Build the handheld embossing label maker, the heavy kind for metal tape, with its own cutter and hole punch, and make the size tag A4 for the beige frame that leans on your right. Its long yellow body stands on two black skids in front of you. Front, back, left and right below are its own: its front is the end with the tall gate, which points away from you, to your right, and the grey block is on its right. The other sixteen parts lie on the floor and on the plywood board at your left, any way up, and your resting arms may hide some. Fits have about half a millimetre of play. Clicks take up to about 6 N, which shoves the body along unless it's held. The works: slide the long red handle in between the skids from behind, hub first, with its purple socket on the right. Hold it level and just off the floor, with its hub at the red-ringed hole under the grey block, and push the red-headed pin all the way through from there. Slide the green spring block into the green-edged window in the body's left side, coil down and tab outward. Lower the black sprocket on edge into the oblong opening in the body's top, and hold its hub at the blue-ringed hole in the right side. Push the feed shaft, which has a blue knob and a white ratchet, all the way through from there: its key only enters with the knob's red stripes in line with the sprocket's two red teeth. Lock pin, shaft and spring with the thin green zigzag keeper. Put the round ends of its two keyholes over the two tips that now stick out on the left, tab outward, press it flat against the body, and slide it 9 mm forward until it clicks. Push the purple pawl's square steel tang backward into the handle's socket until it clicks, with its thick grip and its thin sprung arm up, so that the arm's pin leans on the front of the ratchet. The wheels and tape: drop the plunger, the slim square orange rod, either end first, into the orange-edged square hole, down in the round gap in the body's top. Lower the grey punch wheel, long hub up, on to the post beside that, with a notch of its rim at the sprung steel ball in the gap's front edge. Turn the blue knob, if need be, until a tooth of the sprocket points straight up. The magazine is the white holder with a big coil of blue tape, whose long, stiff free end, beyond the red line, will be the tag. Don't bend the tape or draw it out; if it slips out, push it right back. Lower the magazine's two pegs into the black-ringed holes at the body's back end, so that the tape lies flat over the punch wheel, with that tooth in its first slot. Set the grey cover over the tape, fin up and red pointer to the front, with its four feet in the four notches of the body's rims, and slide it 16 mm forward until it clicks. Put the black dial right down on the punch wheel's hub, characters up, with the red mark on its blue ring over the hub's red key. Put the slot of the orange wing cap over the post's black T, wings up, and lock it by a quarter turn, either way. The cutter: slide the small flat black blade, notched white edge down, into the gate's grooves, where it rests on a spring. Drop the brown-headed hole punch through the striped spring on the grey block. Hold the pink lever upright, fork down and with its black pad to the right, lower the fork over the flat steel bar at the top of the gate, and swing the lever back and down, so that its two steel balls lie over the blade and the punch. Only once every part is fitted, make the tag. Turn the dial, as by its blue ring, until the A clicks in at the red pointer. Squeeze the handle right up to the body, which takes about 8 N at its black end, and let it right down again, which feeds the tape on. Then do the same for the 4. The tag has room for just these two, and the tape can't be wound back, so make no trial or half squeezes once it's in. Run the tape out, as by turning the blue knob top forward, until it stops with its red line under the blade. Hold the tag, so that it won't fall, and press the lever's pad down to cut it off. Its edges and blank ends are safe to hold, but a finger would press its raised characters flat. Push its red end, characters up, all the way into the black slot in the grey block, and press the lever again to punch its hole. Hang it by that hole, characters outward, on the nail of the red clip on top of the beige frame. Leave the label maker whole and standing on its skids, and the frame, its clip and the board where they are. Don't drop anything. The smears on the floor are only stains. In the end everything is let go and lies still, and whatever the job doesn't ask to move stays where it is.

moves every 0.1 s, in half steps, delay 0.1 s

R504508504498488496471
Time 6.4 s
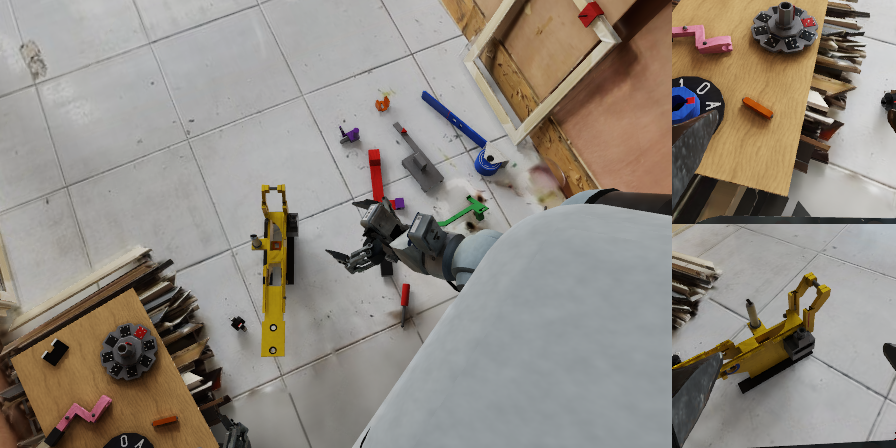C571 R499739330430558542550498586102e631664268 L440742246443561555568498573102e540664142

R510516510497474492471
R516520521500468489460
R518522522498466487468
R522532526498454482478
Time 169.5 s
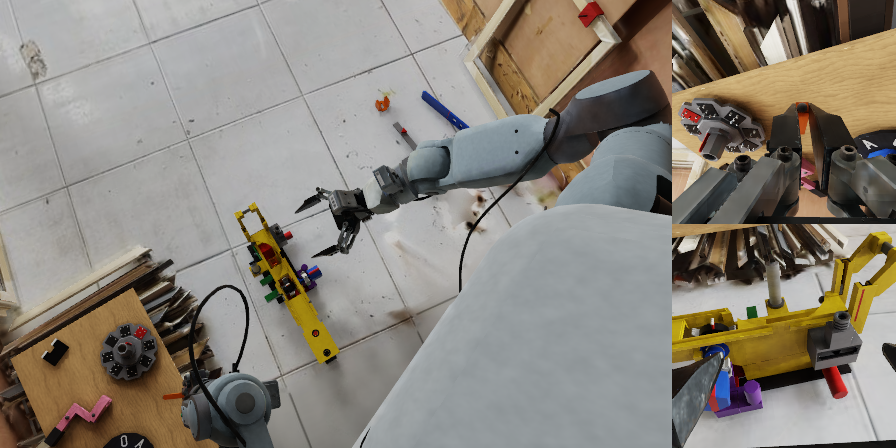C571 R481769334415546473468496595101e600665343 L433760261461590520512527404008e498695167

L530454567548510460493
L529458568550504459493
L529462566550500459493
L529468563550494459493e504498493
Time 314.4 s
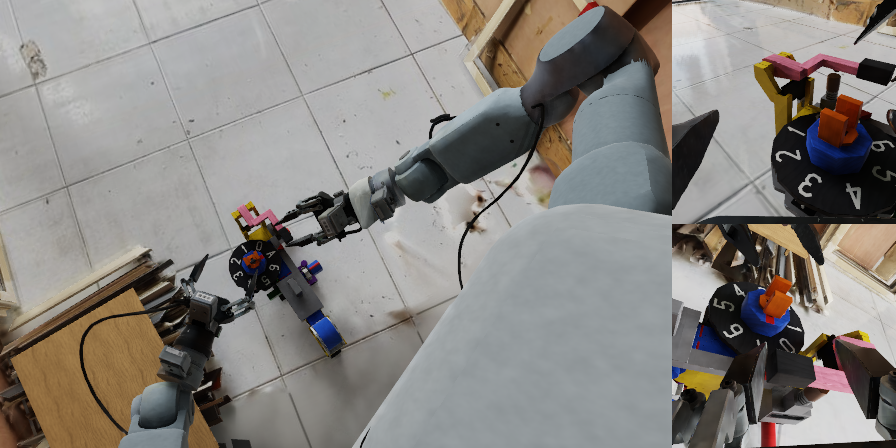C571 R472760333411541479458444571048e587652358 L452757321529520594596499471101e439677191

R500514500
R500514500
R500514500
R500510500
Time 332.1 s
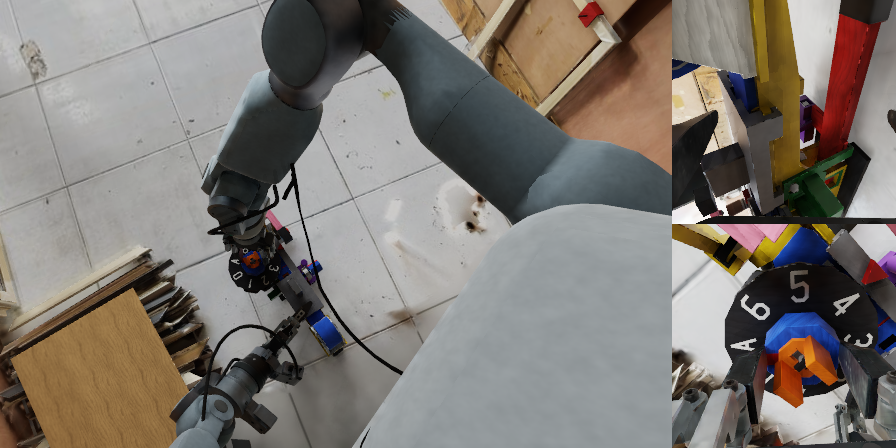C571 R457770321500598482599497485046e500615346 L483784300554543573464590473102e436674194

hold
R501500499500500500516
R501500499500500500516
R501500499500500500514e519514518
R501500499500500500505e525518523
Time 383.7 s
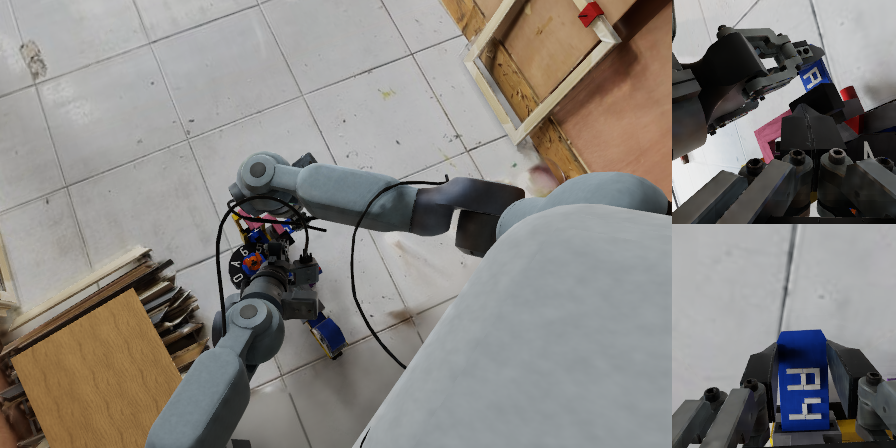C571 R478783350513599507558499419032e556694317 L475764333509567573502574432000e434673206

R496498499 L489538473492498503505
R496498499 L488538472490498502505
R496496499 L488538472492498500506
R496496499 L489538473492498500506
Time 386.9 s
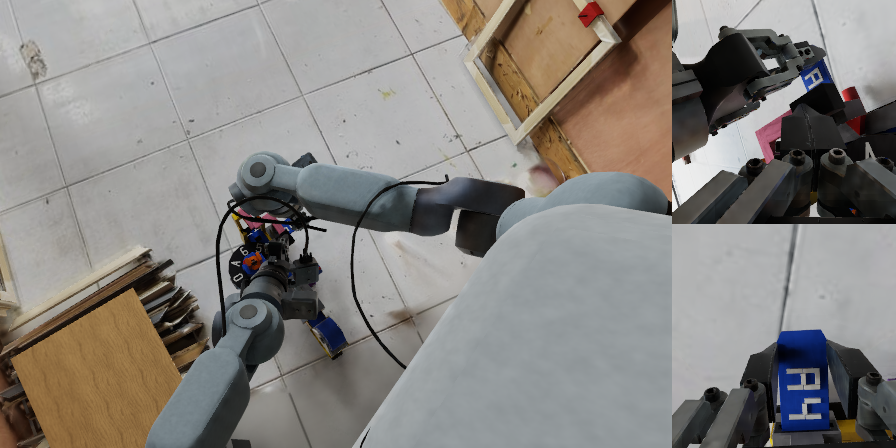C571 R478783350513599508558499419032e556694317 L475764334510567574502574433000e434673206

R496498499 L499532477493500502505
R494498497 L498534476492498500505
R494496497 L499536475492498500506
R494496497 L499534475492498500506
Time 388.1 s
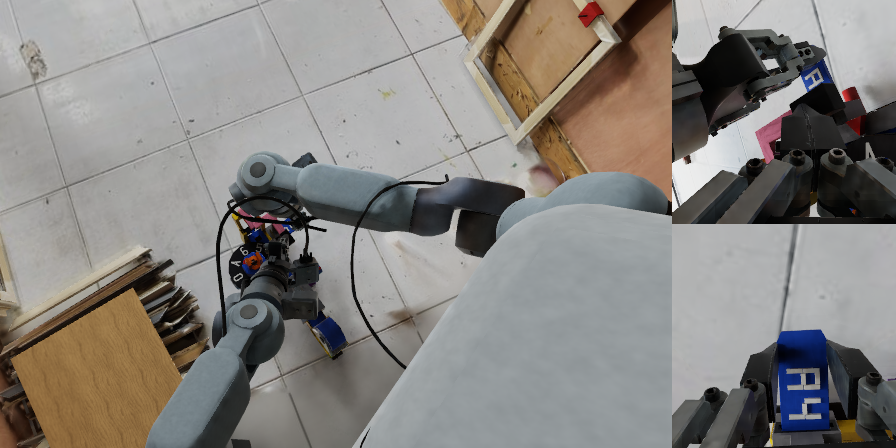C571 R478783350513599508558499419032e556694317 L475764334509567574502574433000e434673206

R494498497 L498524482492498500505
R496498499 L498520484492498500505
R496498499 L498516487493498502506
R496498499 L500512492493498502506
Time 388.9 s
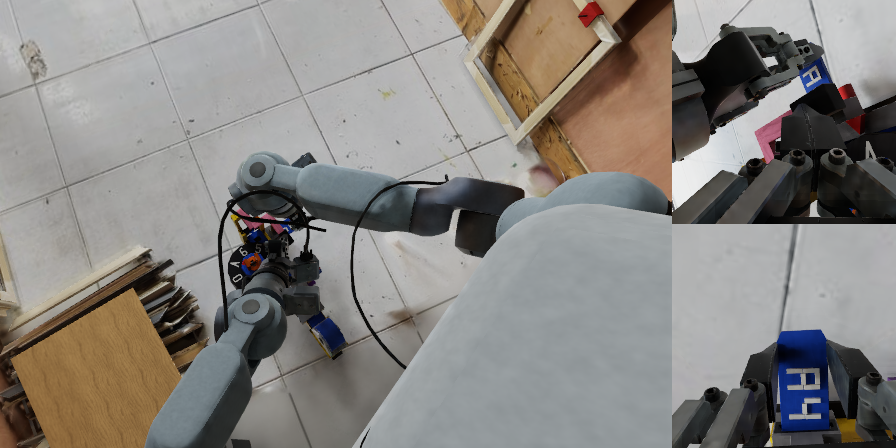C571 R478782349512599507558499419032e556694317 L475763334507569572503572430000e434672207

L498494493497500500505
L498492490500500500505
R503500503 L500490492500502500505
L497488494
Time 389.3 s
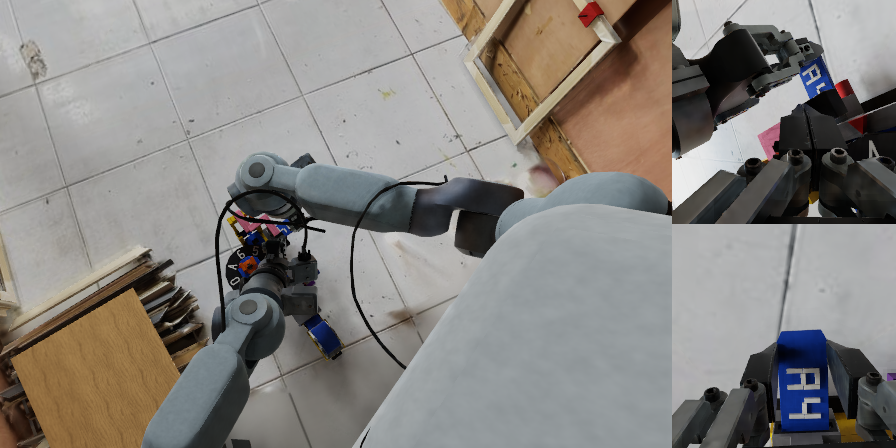C571 R477782349512599507558499419032e556694317 L474762332507570571503571429001e433671206

L497486494
L498488493
L498488493
L500486494
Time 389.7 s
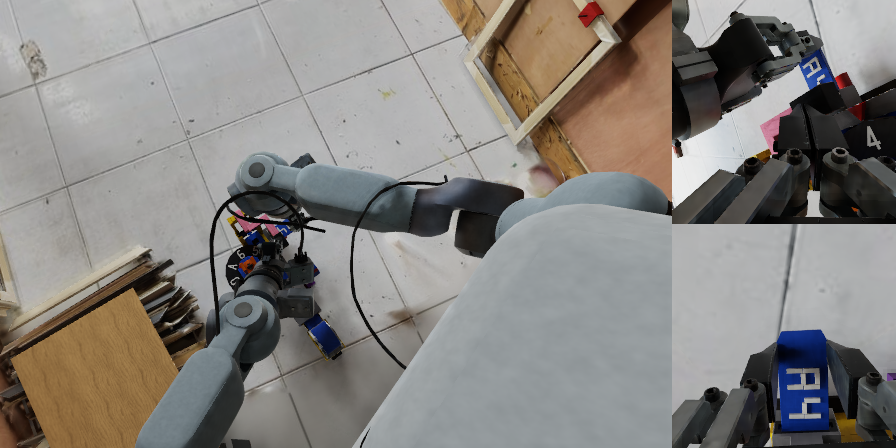C571 R477782349512599507558499419032e556694317 L472760331507570571503571429002e432670204

L498486496
L501490499
L501494501
L503498500
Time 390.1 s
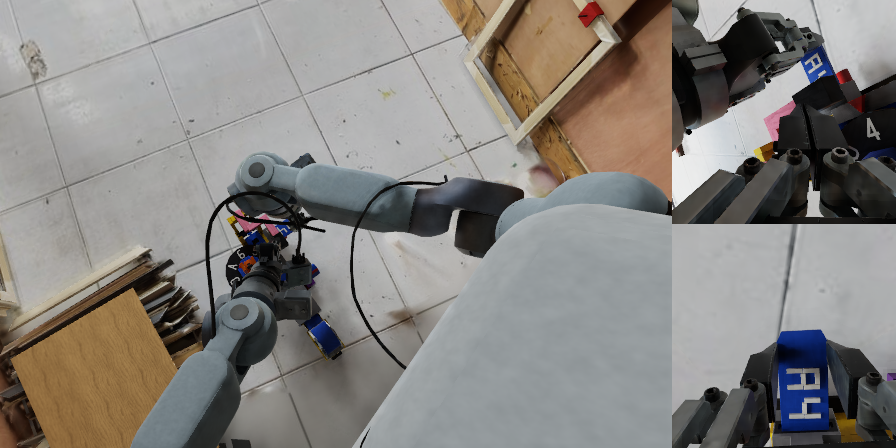C571 R477782349512599507558499419032e556694317 L472758330507570571503571429002e431669203

hold
hold
L504498501
L504498501
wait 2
R499500499 L503502503
L504504504
R497500497 L504506504
R496500496 L504508504
R493500496 L504510501
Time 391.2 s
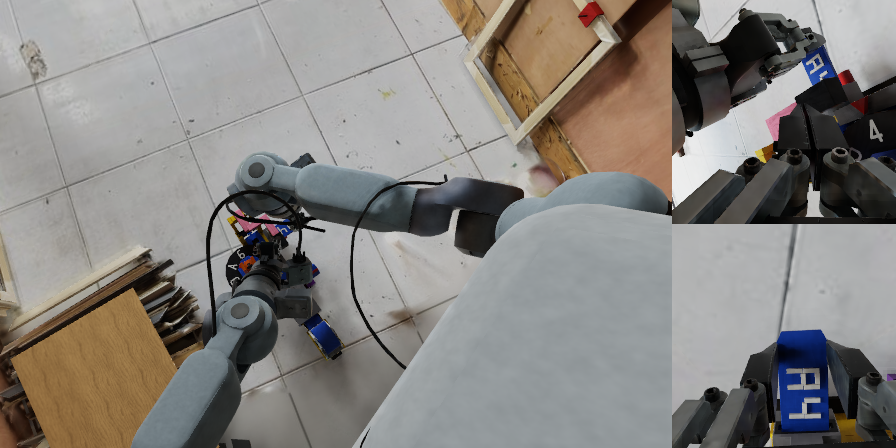C571 R477782349512599507558499419032e556694317 L472759331507570571503571429002e431669204

R493502496 L506508503503502500500
R494502495 L504506501
R496500496e495504487 L504506498
R496500496e495504487 L506504497
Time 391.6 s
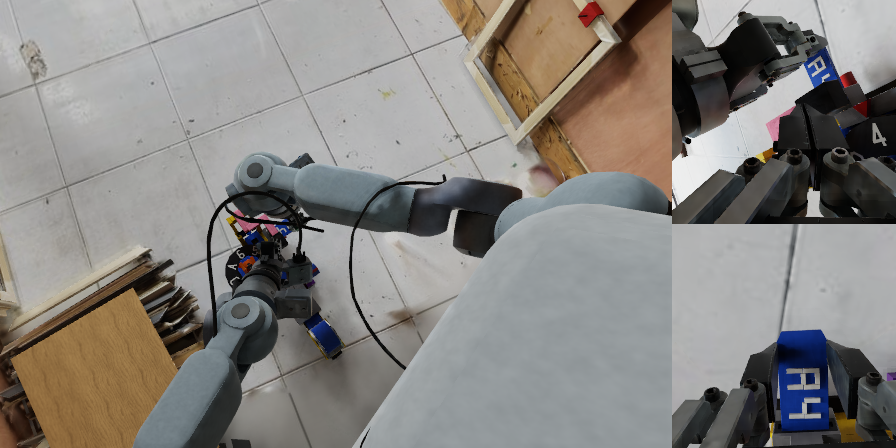C571 R477782349512599508558499419032e555694316 L472759331507569572502572430002e431670204

R497502494 L506504497
R498502496 L504504498
R498502496 L504504498
R498502496 L504504498
R498502496 L504504498
R498502496 L504504498
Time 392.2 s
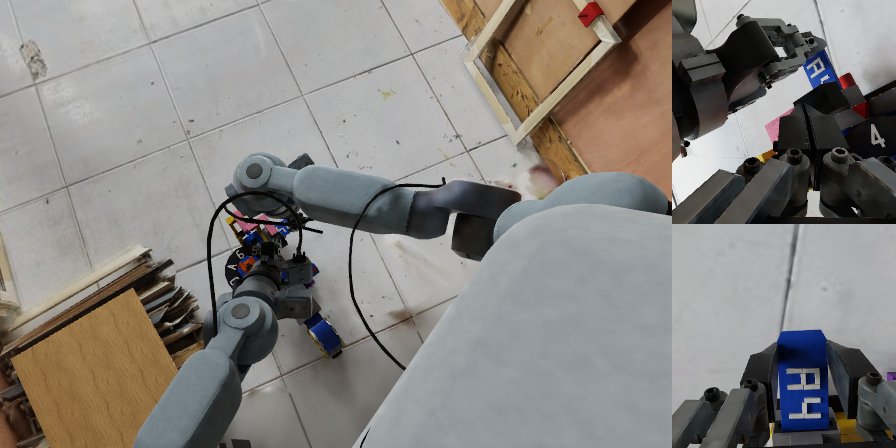C571 R476782349512599508558499419032e555695315 L472760331507569572502572430002e432670204

R498502496 L504502498
hold
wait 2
L501506499
L501514499500498500500
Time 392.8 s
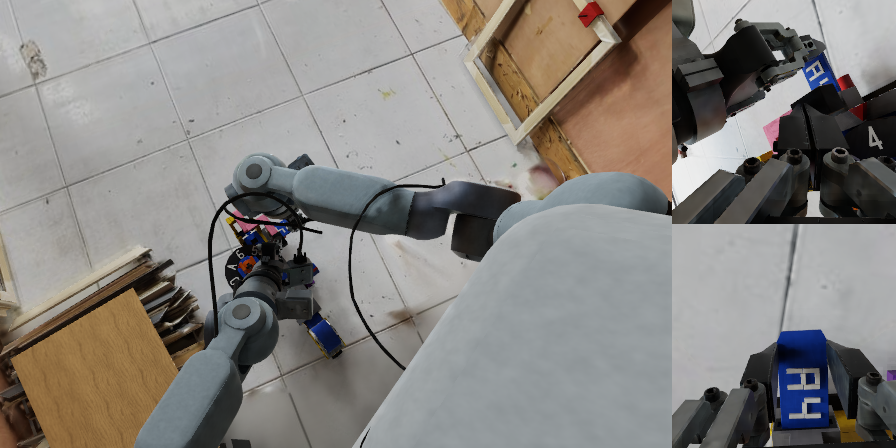C571 R476782349512599508558499419032e555695315 L473760331508569572502572430002e432670204

L500518500
R497502497 L499518499
R497502497 L496518499
R498502496 L497520497500498500500
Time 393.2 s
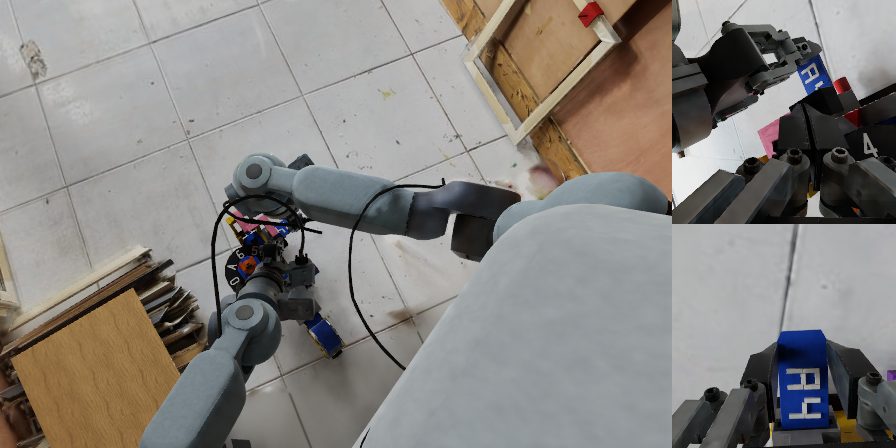C571 R476782349512599508558499419032e555695315 L473763331507569572503572431002e433671204

L497520494
L497522492497498500500
L497522492
L497518494
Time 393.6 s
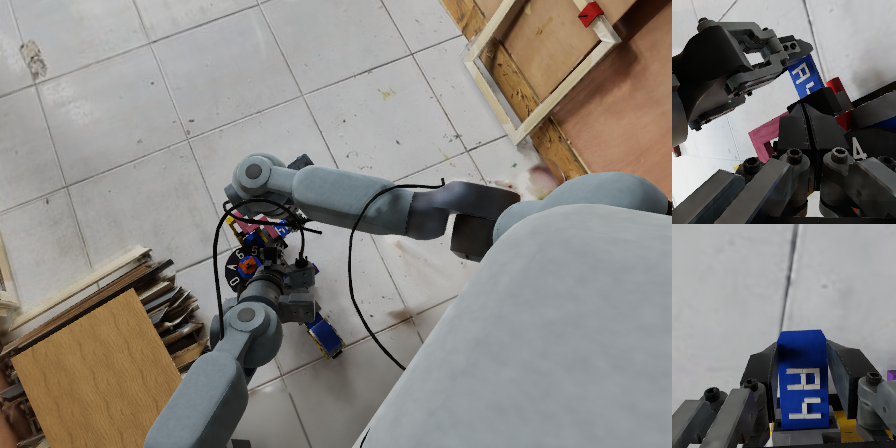C571 R476782349512599508558499419032e555695315 L473766331506569572503572430002e434673204

L498514496
L498514496497500500500
Re497504489 L498518493
Re497504489 L497516492
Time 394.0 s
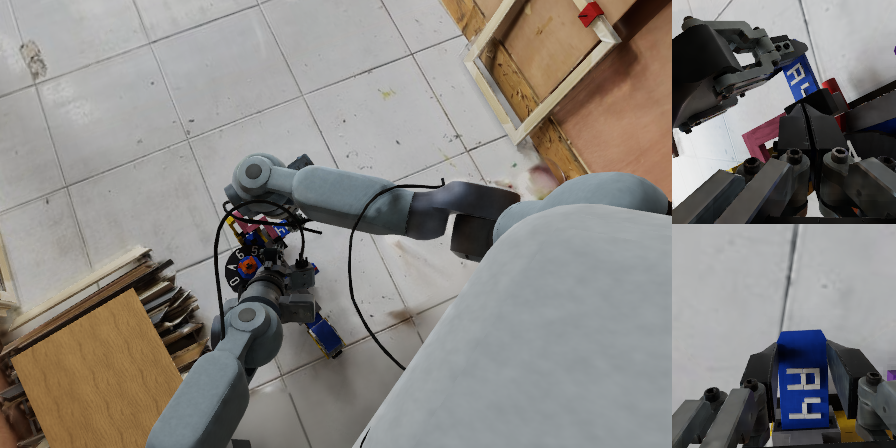C571 R476782349512599508558499419032e555695315 L473767331507569572503572431002e435673205

L497516492
L495514490
L495514490
L495514490
L495514490
L495514490
L495514490
L495514490
R500500497 L496494493
R500500500 L494474495
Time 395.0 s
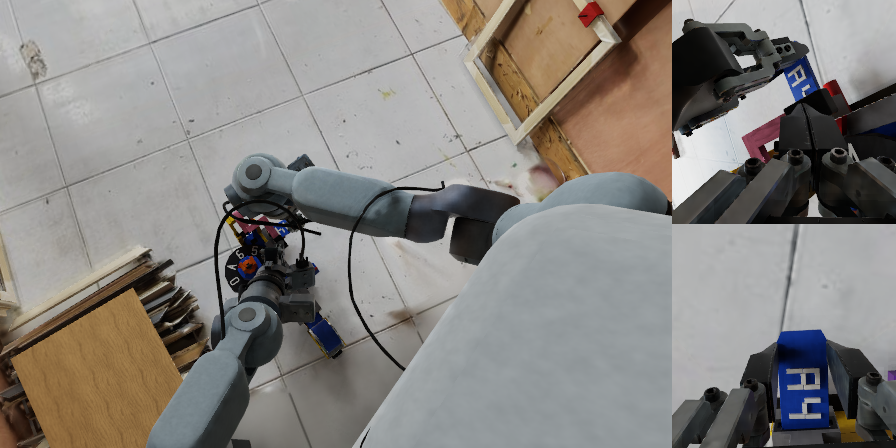C571 R476782349512599508558499419032e554695314 L473767331507569572503572431001e434673205

R501500501501500499490 L494456500
R503500503 L495446509
L472456518503498500500
L448470523
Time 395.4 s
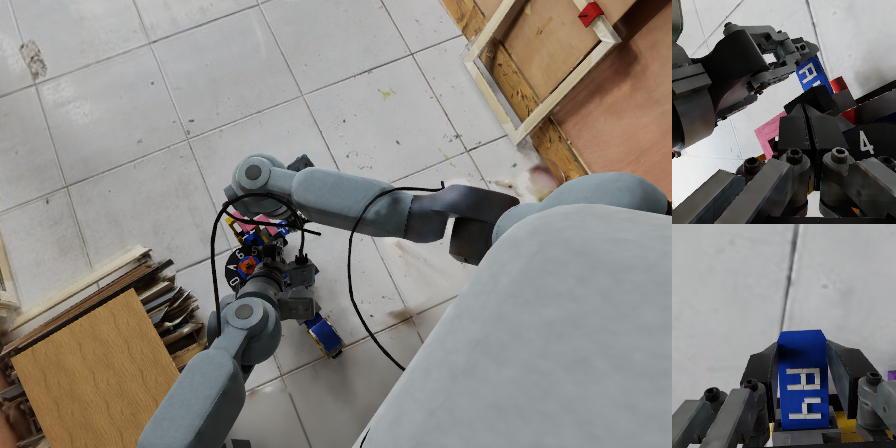C571 R476782349512599508558499419032e554695314 L472760331507570571503571430002e432670204

L427486525
L420494527
L433498522
L436498522
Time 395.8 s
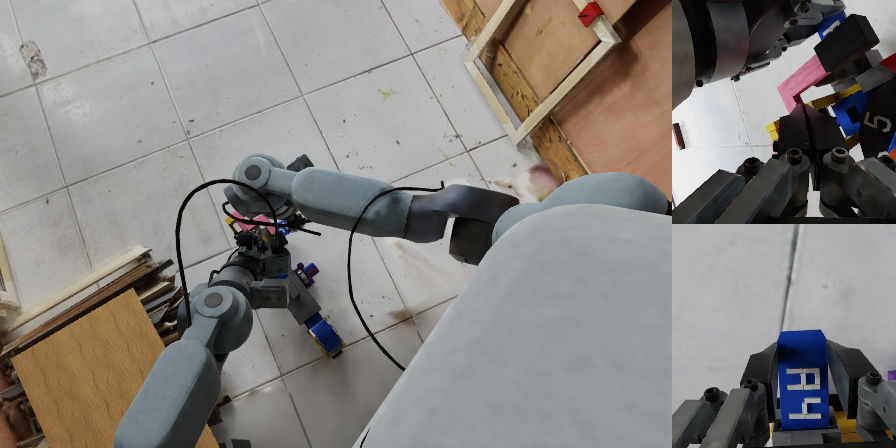C571 R476782349512599508558499419032e554695314 L459758335507570571504571430002e429667206

L443498523
L441496522
L455496516
L469506512
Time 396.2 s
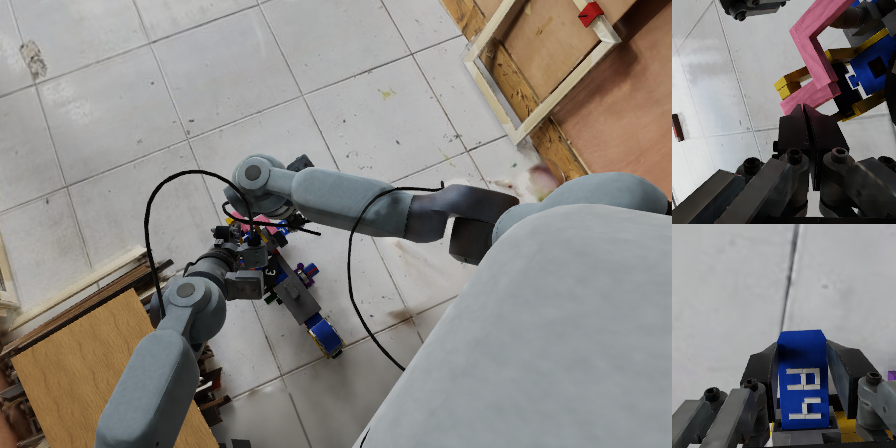C571 R476782349512599508558499419032e554695314 L450759339507570571504571430002e429666207

L478512509
L480514506
L485512505
L493514502
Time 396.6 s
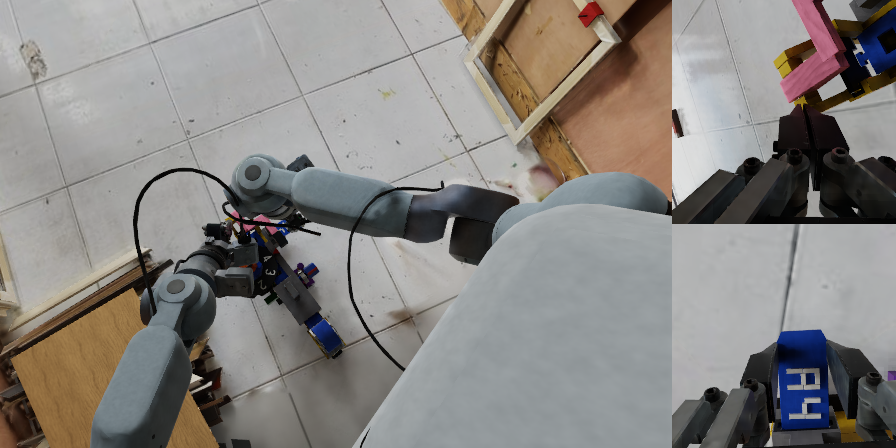C571 R476782349512599508558499419032e554695314 L447761340506570571503571430002e429666209

L497514497
L498512496
L498516490497500500500
L498520487
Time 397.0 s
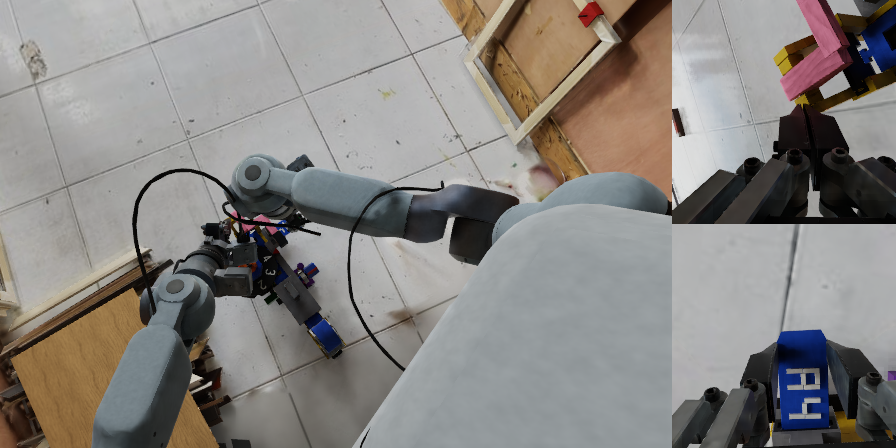C571 R476782349512599508558499419032e554695314 L447761341506569572503572431002e429666209

L498518487
L498518487
L500518486494498500500
L500518486494498500500
L500518486494498500505
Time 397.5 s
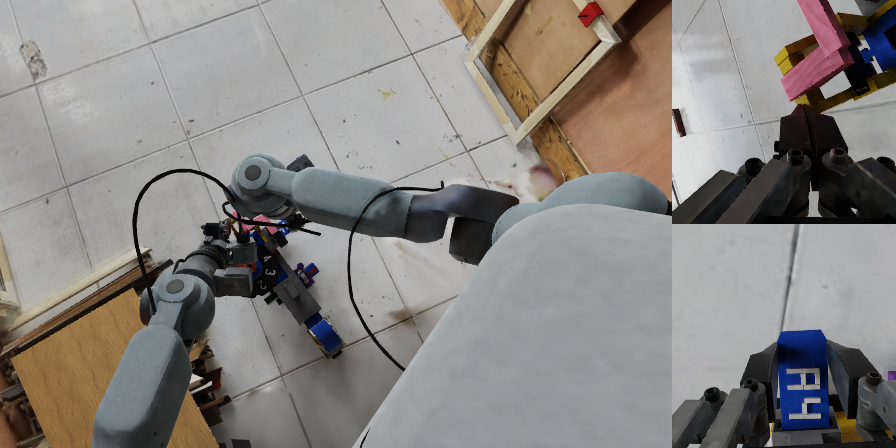C571 R476782349512599508558499419032e554695314 L447762341506569572503572431001e429666209

L500516486494500500505
L500516486494500500505
L500516486496500499505
R503500506503496497490 L500514489496500499505
R505500510505492494490 L498512490497498500505
R513500515505494494490 L497510492497498500505
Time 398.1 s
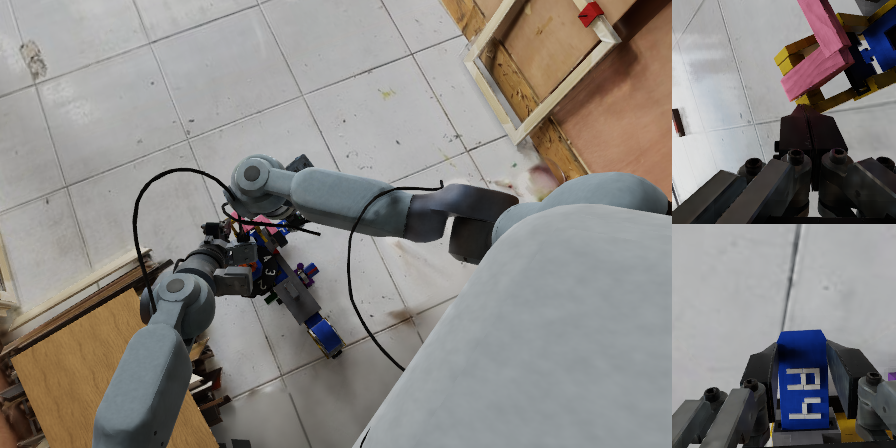C571 R476782349514599510560500420032e554695314 L447762341506569572504572431001e429666210

R522502518 L496508493497500500505
R519502515 L496508493497500500505
R513502509 L496508493497498500505
R510500507 L496508493497498500505
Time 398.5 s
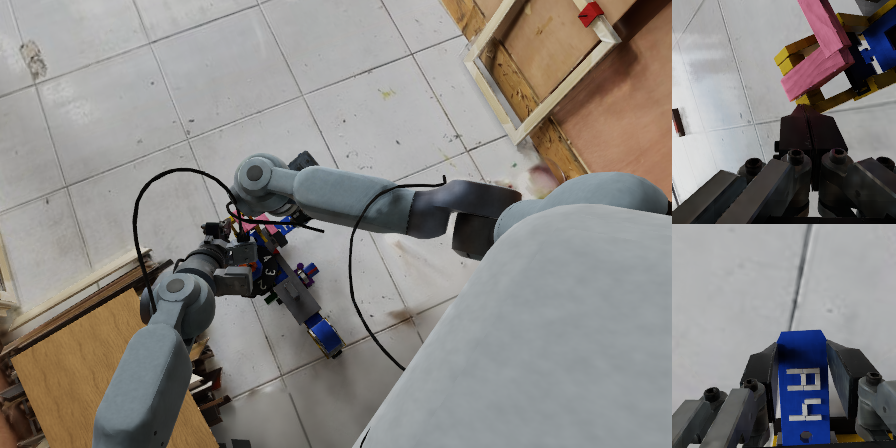C571 R480783352516598512561500421032e556694316 L447762341506569572504572431001e429666210

R509498508 L496508493497500500505
R504496507 L496508493497500500505
R504496507e510504490 L496508493497498500505
R507498507e510504490 L496508493497498500505
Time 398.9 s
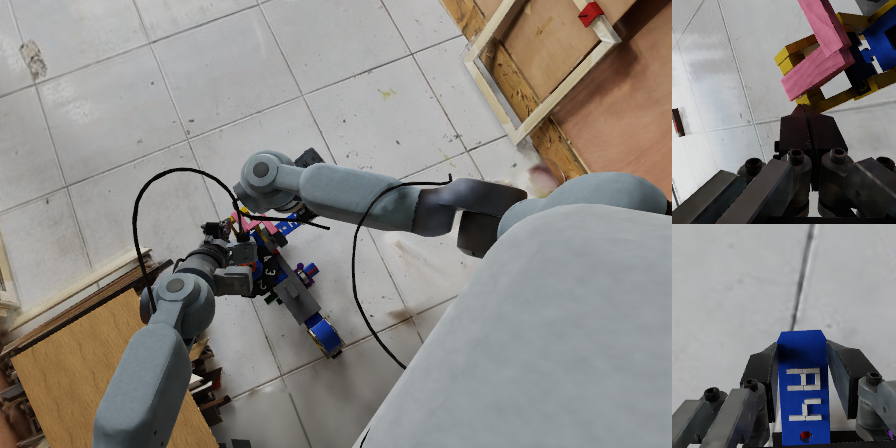C571 R483783355516598512561500421032e557695316 L447762341506569572504572431001e429666210

L497508492497500500505
R494496497 L497508492497500500505
R493496499 L496508493497498500505
R493496499 L496508493497498500505
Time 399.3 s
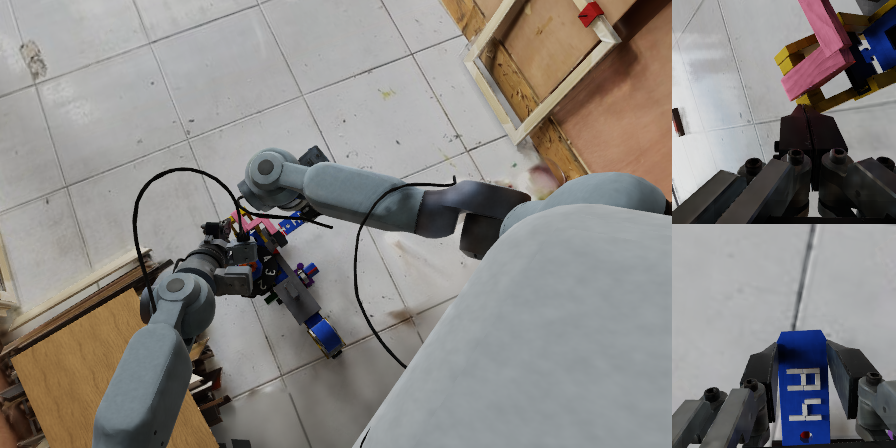C571 R484783355516598512561500421032e558695315 L447762341506569572504572431001e429666210

R493496499 L497508492497500500505
R493496499 L497508492497500500505
R493496499 L496508493497500500505
R496498499 L496508493497500500505
R496498499 L496508493497498500505
L497508492497498500505
L497508492497498500505
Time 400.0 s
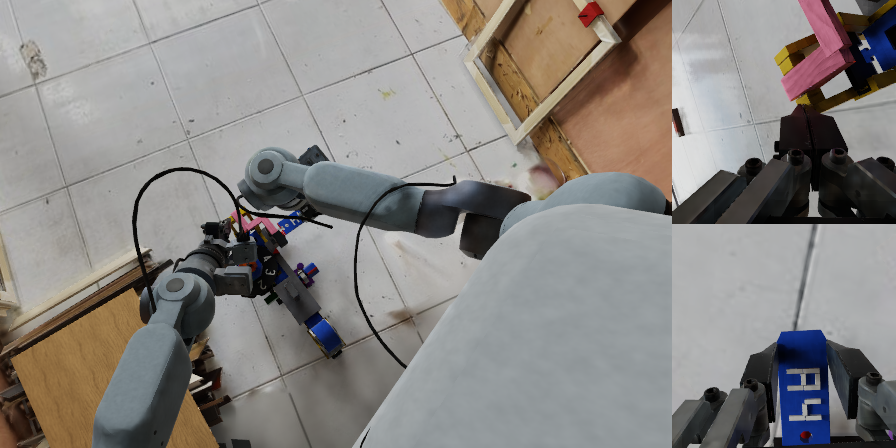C571 R483782355516598512561500421032e559695315 L447761341506569572504572431001e429666210

L497508492497500500505
L497510492
R522492515500490503490 L498492490499498499500
R546484530499482504490 L500474489
R575464543495462509490 L499450480500498500515
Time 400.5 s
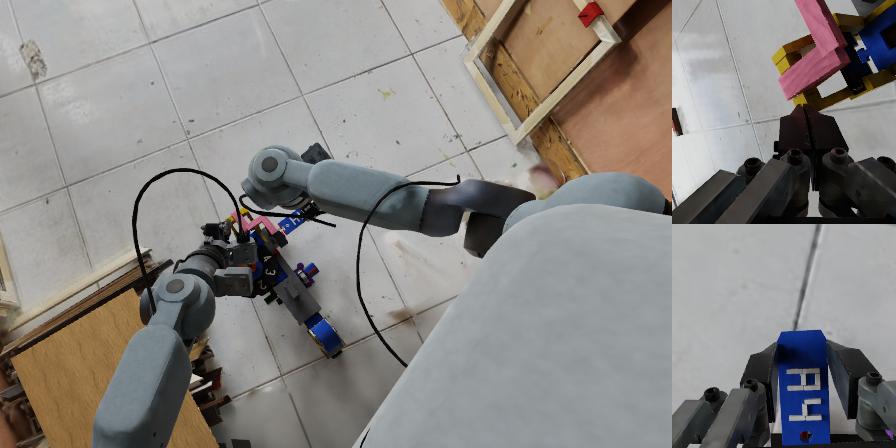C571 R487781357513598512566500425032e566693317 L447761339506570571505571430002e428665207

R578446540489444514490 L496428477503500500515
R582434547489438517490 L495422473503500500527
R581434546489438514490 L496422472501500501520
R583434545490438510490e615404570 L501422473500500500529
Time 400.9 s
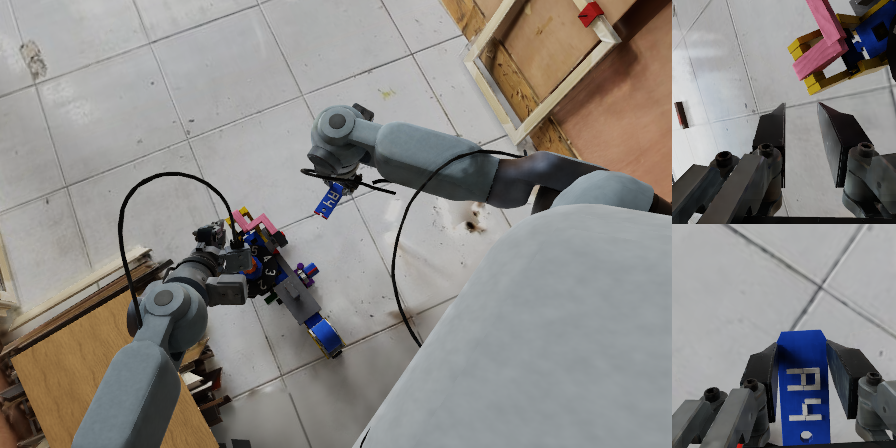C571 R503770365499600504592503460032e590683327 L446748333505570571504571430030e424660200

R585436544490436507490e601388576 L501422473501500499520
R592438548492434503490 L500450486503500500512
R591440544492434500490 L500478497
R591440547493436499490e552368565 L499496501
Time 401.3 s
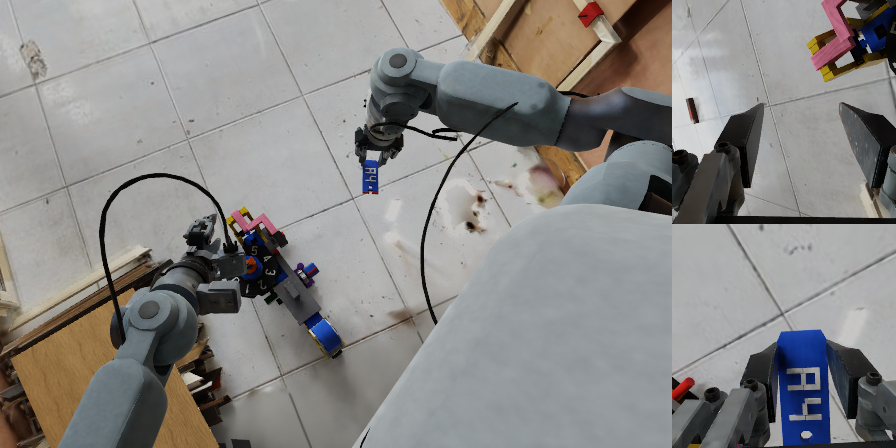C571 R520756372494600494600506508032e607659341 L446738329506569572505572430049e422656194

R591440547493436499490e525280605 L497498500
R600444545504440496490 L497498500
R580468529501464493490e478302567 L497498500
R557486507496482493490e467372543 L496498502
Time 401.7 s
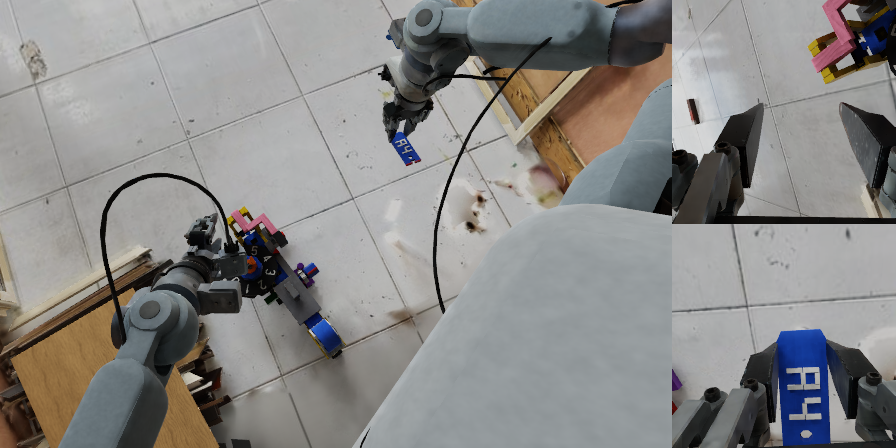C571 R530747379496600493592507539032e610632354 L446738330506569572505572430049e422656194

R538492503490488496490e460400537 L497498500
R580468537504474493490e465356525 L497498500
R572470532491470495490e379304553 L497498500
R597452539484448493490e321262554
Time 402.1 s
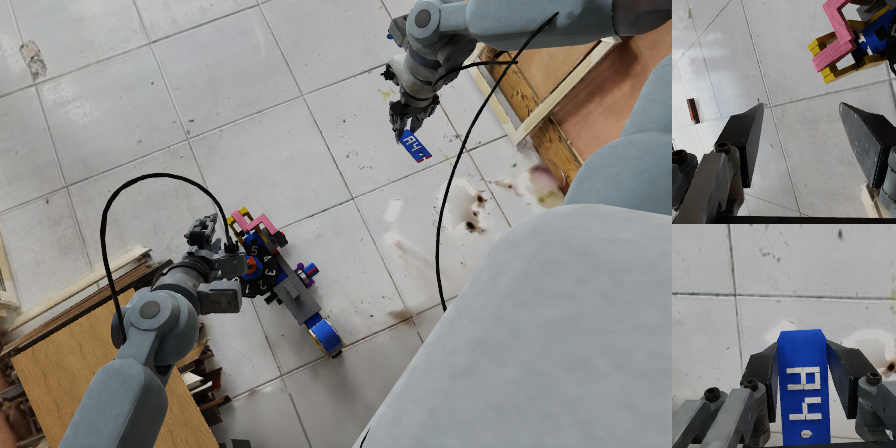C571 R533746378497600491587507549032e608619358 L446738330506569572505572430049e422656194

R638426564483424489490e301246546
R664402583473408488490e295244538
R685386578462386476490e253238550
R694358600459362462490e204230567
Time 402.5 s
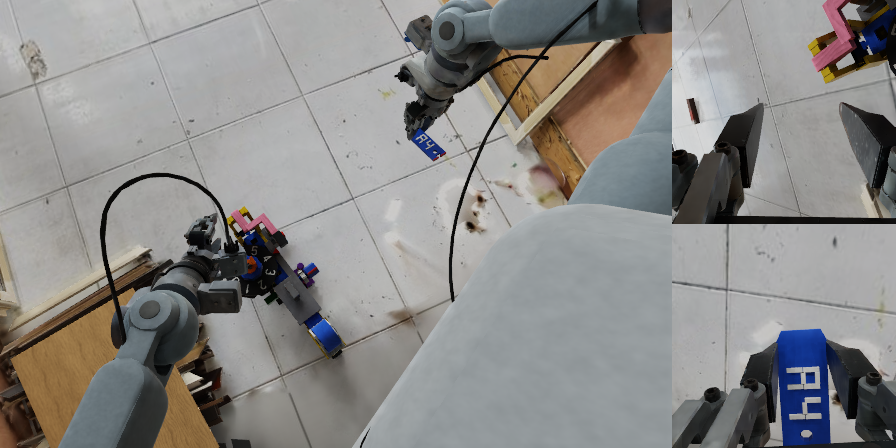C571 R542746381490599496581510558032e612610355 L446738330505569572505572430049e422655194

R699338607456338448490e164238583
R680330600450314436490e137268598
R634332576437294430490e127316608
R608344552427286417490e126362607
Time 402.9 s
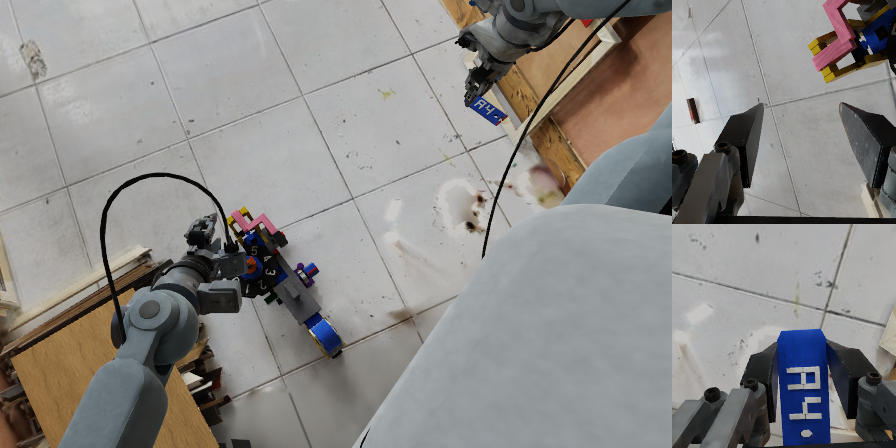C571 R572733398498600499570502572032e607591353 L446738330505569572505572430049e422655194

R596362535421282406490e148412597
R578386513415288395490e197470580
R574408503419310394490e281512555
R587422513439348399490e369524531
